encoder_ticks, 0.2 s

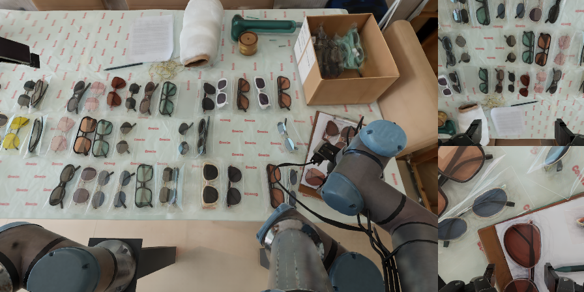R joints 51 -113 153 -130 -93 91, 253 -355 48, -4 -5 -100, 77 -64 0, 62. L joints 71 -127 111 -102 -82 -14, 369 353 445, 51 -3 -86, 3 100 -2, 88. Camera 73 -30 754, 39 2 -92, 2 -100 -2
2630,760,3794,566,986,3085,62,2861,598,3310,882,1110,1884,88

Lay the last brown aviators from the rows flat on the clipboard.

2631,716,3764,637,986,3085,62,2861,598,3310,882,1110,1884,88
